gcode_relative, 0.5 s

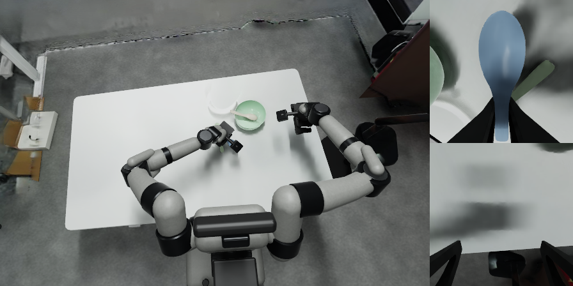R 435 -350 152, 0 1 -100, 100 -2 0, 89. L 432 -31 62, 20 -19 -96, -65 71 -27, 14. Camera -36 42 1232, 35 -2 -94, -7 -100 -1

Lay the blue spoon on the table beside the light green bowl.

T1 G91 G1 X0.0 Y0.0 Z0.0 A0.0 B0.0 C0.0 S90.0
T2 G91 G1 X19.2 Y-42.2 Z-35.8 A0.1 B0.2 C0.1 S0.0
